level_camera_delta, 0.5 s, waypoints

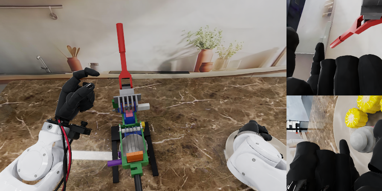R 416 542 262, 54 82 -20, -34 1 -94, 53, tips -11 -113 206, 4 -181 199, -25 -133 94, -8 -135 88, 8 -125 80. L -126 289 323, 67 -74 5, 0 8 100, 36, tips -14 126 201, -2 168 193, -23 131 94, -13 128 84, 4 124 76. Camera 625, 0 73 69, 100 0 0

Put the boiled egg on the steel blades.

R499517498500500500493t504496499i503504498l500500500 L500500500500500500502t501500500i500499500
